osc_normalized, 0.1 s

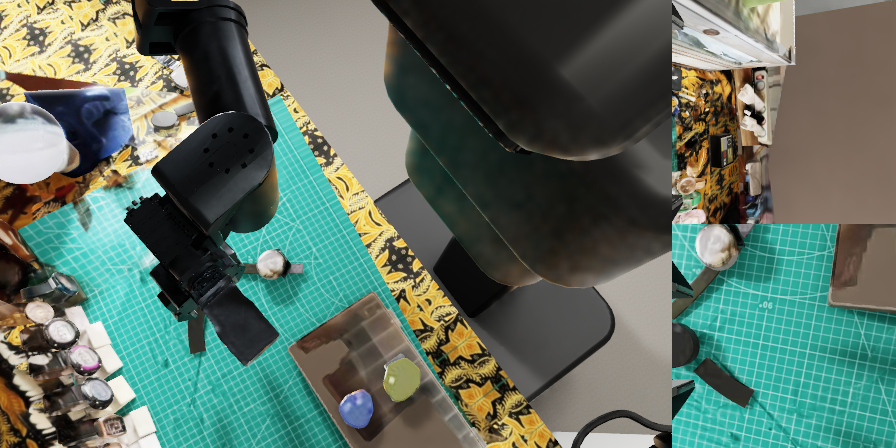R 266 -145 75, 3 -3 -100, 99 11 3, 60. L 262 234 294, 96 -13 -23, -14 -99 -1, 107. Camera 227 83 830, -18 -26 -95, -82 58 0

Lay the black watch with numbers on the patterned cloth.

[0.016, -0.051, 0.004, 0.002, 0.002, -0.071, -0.13, 0.000, 0.000, 0.000, 0.000, 0.000, 0.000, -1.00]
